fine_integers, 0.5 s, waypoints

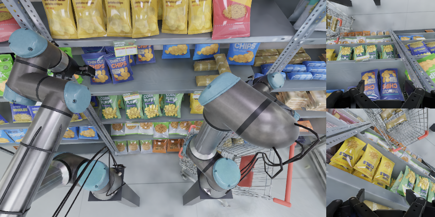R 483 -428 27, 44 27 -86, -55 83 -2, 88. L 366 331 309, 45 -2 -89, 2 100 -1, 88. Camera -160 -4 877, 53 -1 -85, -2 -100 1
48280,-42834,2731,-7589,25004,1786,8760,36617,33078,30896,296,26692,-182,8758

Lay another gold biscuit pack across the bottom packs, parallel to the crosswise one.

35961,-47029,-16711,-17368,21714,3629,8756,36619,33082,30898,295,26691,-180,8760
